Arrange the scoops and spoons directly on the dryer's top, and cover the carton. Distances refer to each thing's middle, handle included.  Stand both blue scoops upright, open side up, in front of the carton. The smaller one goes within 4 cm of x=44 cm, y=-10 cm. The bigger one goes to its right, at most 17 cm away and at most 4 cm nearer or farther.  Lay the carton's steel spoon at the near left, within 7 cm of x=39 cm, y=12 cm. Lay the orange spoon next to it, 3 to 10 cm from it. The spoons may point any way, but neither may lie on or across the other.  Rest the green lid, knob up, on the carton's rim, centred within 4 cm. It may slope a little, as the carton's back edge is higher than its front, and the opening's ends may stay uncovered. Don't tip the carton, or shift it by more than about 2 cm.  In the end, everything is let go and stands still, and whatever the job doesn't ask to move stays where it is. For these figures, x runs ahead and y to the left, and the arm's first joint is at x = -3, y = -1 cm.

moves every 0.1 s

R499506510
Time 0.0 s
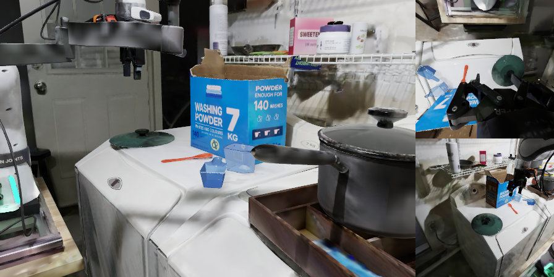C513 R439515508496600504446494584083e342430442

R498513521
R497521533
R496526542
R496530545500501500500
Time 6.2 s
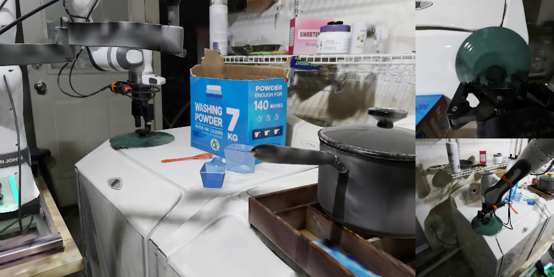C513 R437566554500600500443500582083e383430477

R499509495
R499506495500500500460
R499503495500500500460
R499501495501500499460
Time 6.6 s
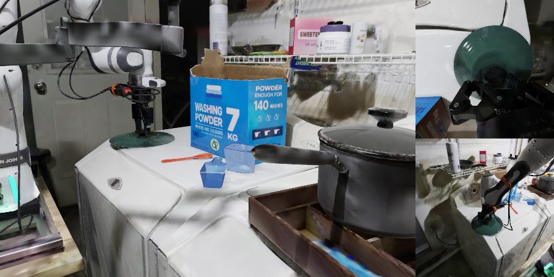C513 R437568554499600499443500582071e384430478

R500500495501500499460
R499500494500500499460
R499500494500500500460
R499500494500500500460
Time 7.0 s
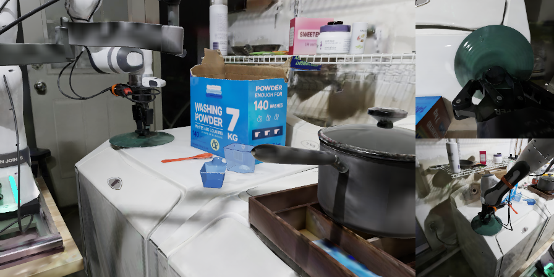C513 R437568555500600500443500582055e384430478

R499500494500500500460
R499500494
R499500494
R499500494
R499500494
R499500494
R499500494
R499500495
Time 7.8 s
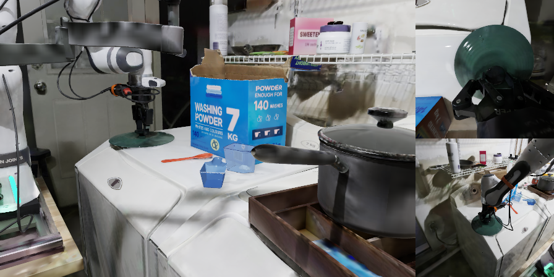C513 R437568554500600500443500582055e383430477

R499500496
R499500498
hold
hold
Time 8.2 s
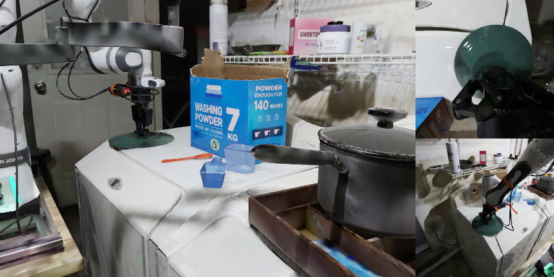C513 R437568553500600500443500582055e383430477

hold
R500488501
R500476501
R517462510
R535449520
R548449530
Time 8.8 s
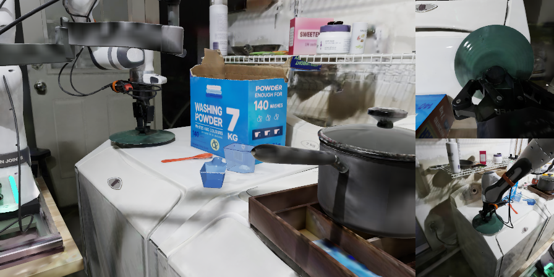C513 R439563553499600499443501582055e382430476

R555455535
R554468537
R553480537
R554490538
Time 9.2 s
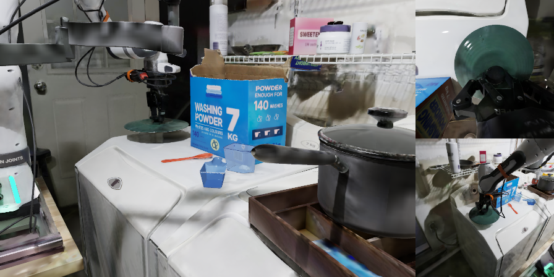C513 R452556560500600500443500583055e387432478

R555494538
R557497537
R556499536
R545496530
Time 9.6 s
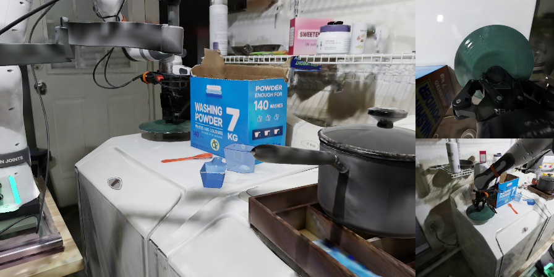C513 R464558567499600500443499583055e396437485

R538501526
R533504523
R530505521
R525501518
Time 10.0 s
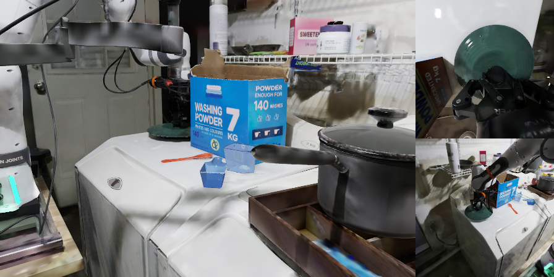C513 R470563570498600500443499583055e402442489

R521496515
R517492513
R514493512
R513495511
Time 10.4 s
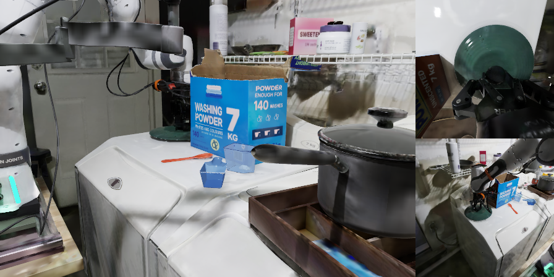C513 R472566571498600500443499582055e404445491

R512494511
R513495511
R513496512501499497490
R514497512501500497490
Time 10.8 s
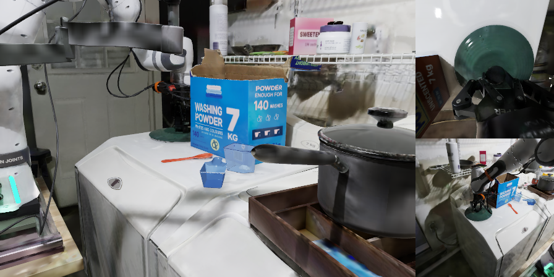C513 R472567571497600499443499582055e405445491

R513497512501500497490
R513499512501500497490
R512501512
R512500512
R512500512
R512500512
R512500512
R512500512
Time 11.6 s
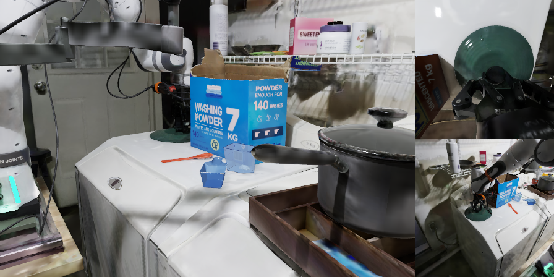C513 R472568571498600499443500582055e405445492

R512500512
R511500511
R509500510
R507500509
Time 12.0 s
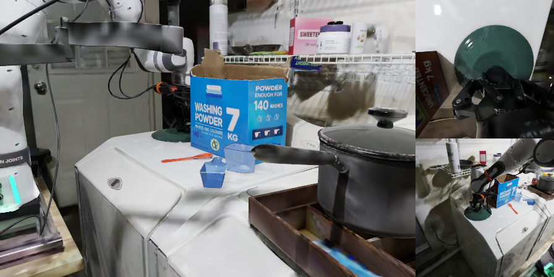C513 R474568572499600500443500582055e406446492

R506500507
R505500506
R504500506
R504500506
R504500506
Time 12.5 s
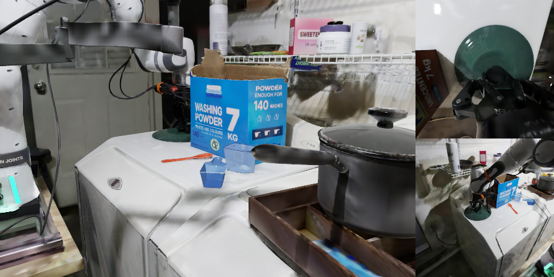C513 R474568573499600500443500582055e406446492

R503500505
R502500504
R502500504
R501500504
R501500504
R501500504
R501500504
R501500504
R501500503
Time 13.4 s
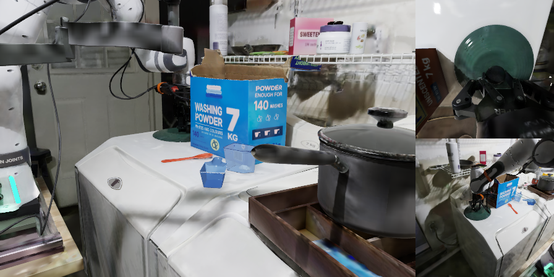C513 R475568574500600500443500582055e406447493

R501500503
hold
hold
hold
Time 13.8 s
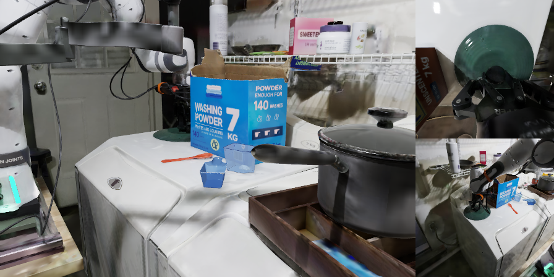C513 R475568574500600500443500582055e406447493

hold
hold
R499500499500500500528
R499500499500500500528
R499500499500500500528
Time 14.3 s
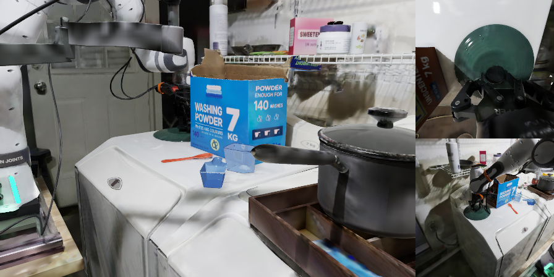C513 R475568574500600500443500582067e407447493

R499500499500500500521
R498501498499500501512
R498501498
R498501498
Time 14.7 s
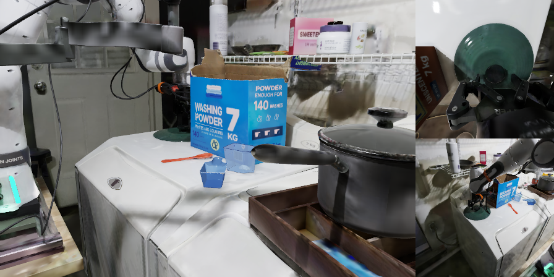C513 R475568575501600500443500582083e407447493

R497502497
R497502496
R497502496
R497501496
R497501496
R497501496
R497488496
R497476496
R486458484500502499500
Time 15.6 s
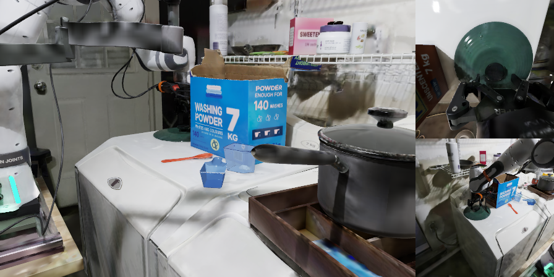C513 R476565576501600501444500583083e406446492

R474443472500505498500
R467444460500507497500
R463451450500508497500
R465464443501509498492
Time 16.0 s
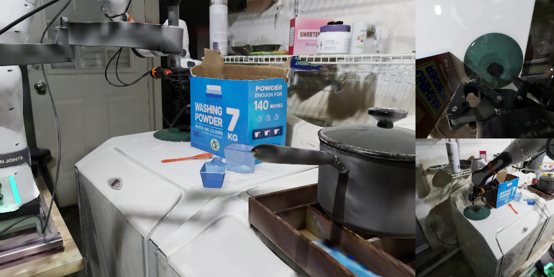C513 R473551570506600502449502586082e397438485

R469474439501509498492
R476482437502509497491
R481486438504510496500
R486489438504510496494
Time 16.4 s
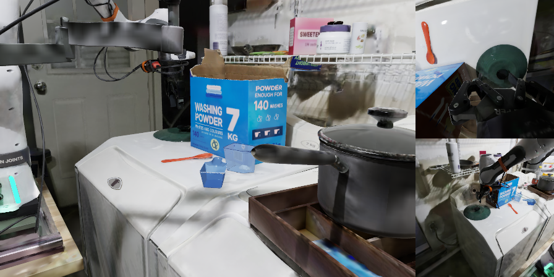C513 R469544556511599502457503590072e387431476

R489491438504510496500
R493494439504509496493
R495496440505509496500
R498498441504508496494
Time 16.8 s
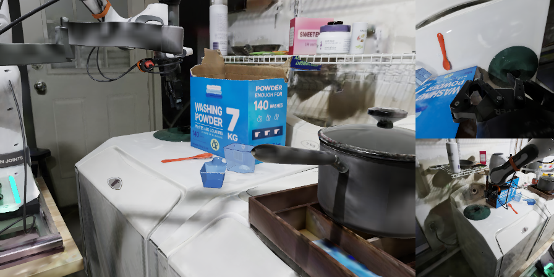C513 R471542541516599503465502594064e379428468

R500500442504507497500
R502501443503505498495
R504503444503502498500
R507505446
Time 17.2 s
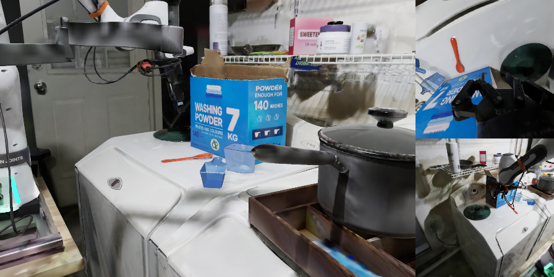C513 R475542526519598504472501596059e375426463

R508506447
R510508449
R511509451
R513511453
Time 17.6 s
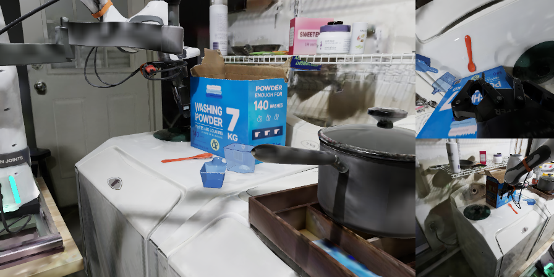C513 R480544514520598504473502596059e375426461

R514513455
R516518458
R517521461
R512519472
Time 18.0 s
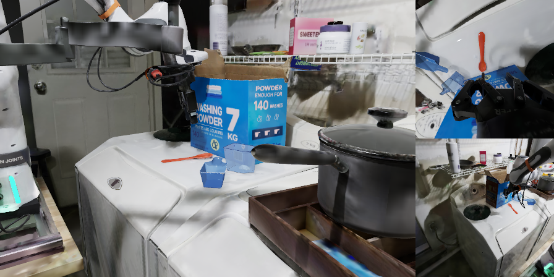C513 R487547500520598504473501596059e378427460

R511521478
R511520483
R511519485
R511517485
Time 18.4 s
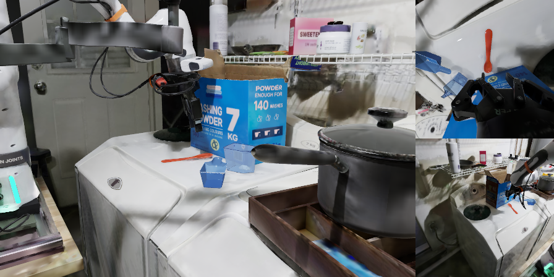C513 R491552496519598505472501596059e383428461

R509516488
R506515491
R504514493
R503513494
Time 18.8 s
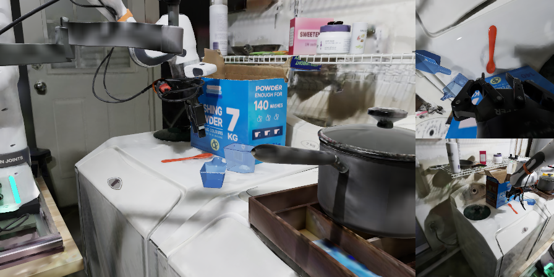C513 R493556494519598505472501596059e386429463

R503513494
R503512494
R502511494
R501508494
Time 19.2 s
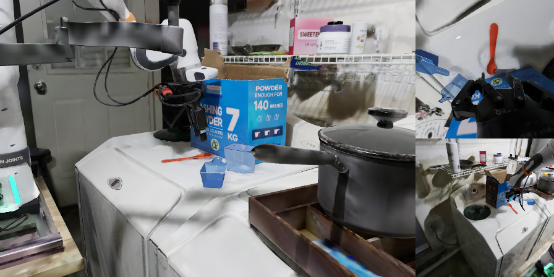C513 R494558494519598505472501596059e389429464

R500505494
R499503494
R499502494
R499502495
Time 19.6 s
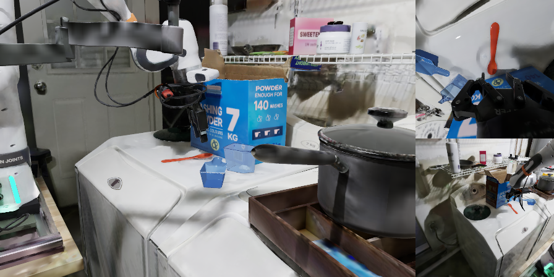C513 R494559494519598505472500596059e389430464

R498502496
R498502497
R498502497
R498502497
R498502497
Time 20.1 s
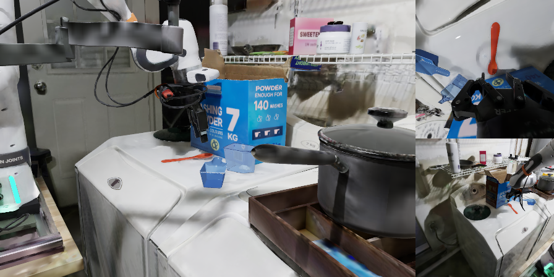C513 R494559493519598505471500596059e389430464

R498502497
R497502498
R497502500
R496501501
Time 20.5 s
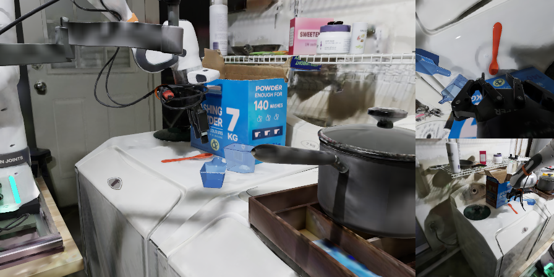C513 R495559492519598506471500596059e390430464

R497501501
R497501501
R499511502
R500520502
R501524503
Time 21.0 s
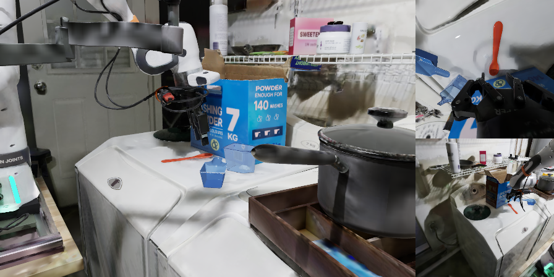C513 R495562493519598506470500596059e391430465

R501525503
R501522503
R502517503500501500500
R502513503
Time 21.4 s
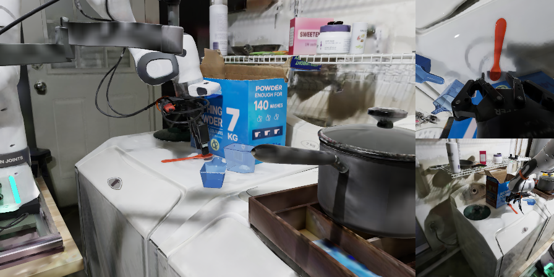C513 R495569493519598506471500596059e396432467

R502508503
R502506504
R503506504
R503506504
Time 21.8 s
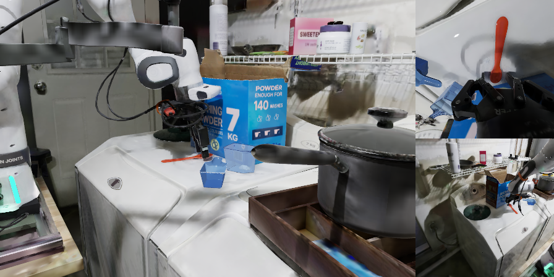C513 R495571493519598506471500596059e398433468

R503507504
R504507504
R504504504500500501460
R503502503500500500460
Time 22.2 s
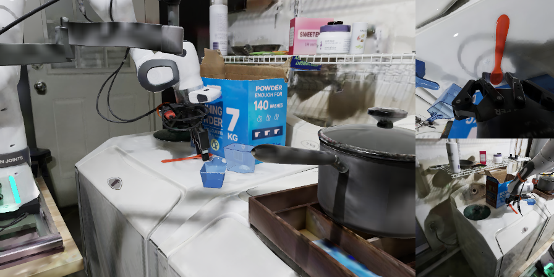C513 R496573493519598506471500596051e399434468

R503500503500500500460
R501501503500500501460
R500502502500500501463
R499502502500500501466
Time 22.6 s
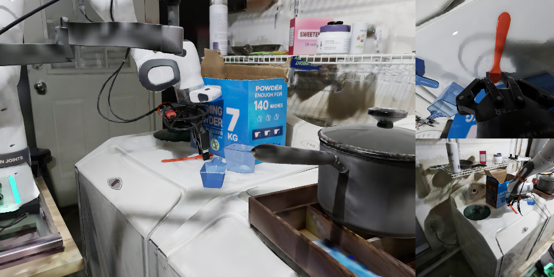C513 R496572493520598506471500596035e399434468

R499502502500500501466
R499502502500500501466
R499502502
R499502502
R499502502
R499502502
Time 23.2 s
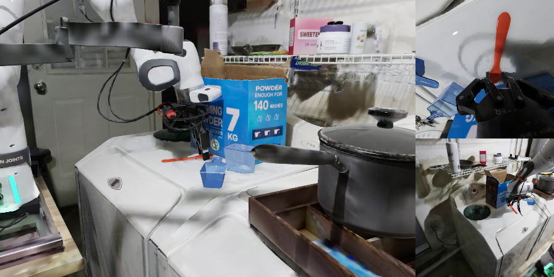C513 R496572493520598506471500596035e399434468

R499502502
R499502501
R499502501
R499502500
R499502500
R499502500
R498502500
R498502500
R498502500
R498502499
R498502500
R498502500
R498502500
R496490500
R493479500500502501490
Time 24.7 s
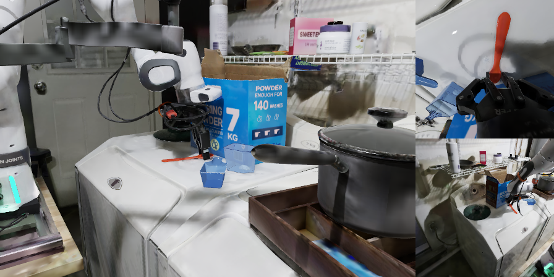C513 R497572494519598506471500596035e399434468

R476465506500511501490
R460453512500519501490
R450451518500523500490
R445455520500524499490
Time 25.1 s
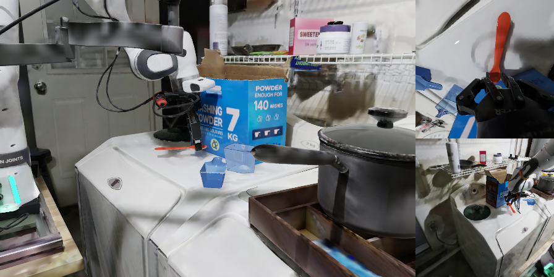C513 R489565498517599502486500599035e391431466

R446465520500524499490
R448474521500525499490
R452482525500525498490
R455487527500525498490
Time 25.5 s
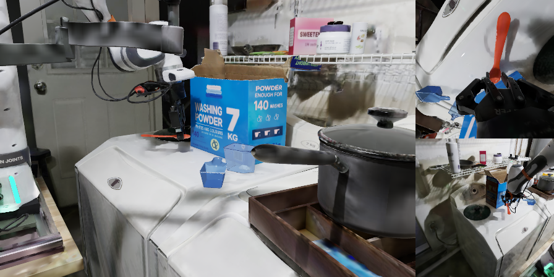C513 R476559507516599498510500600035e381427464

R458493529499524497490
R460496529499524497490
R463502527499523497490
R467505524499521497490
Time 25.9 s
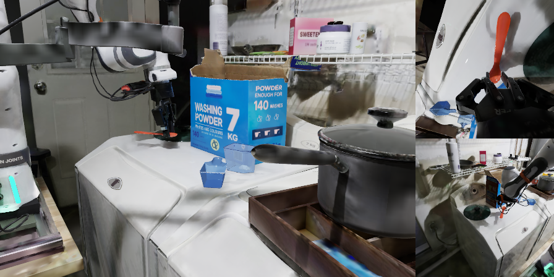C513 R465561517516599494532501595035e379427465

R475504515499516497490
R483509508499513497490
R490513503499510497490
R493515501499509497490
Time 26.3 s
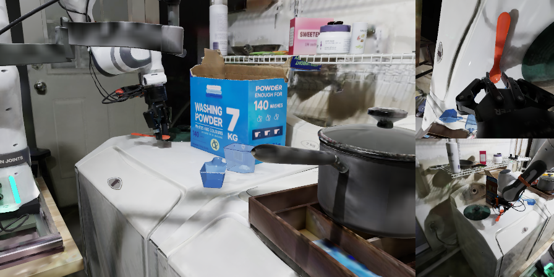C513 R460564521515598491543502590035e379427467

R495512501500506497490
R497510502501504497490
R499507503502502497490
R500506502502502496490
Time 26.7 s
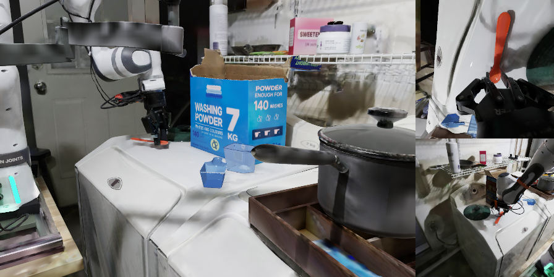C513 R459569521514598490546503589035e382428469

R501505502501501496490
R501506501501501496490
R501506501501501496490
R501504501502501497490
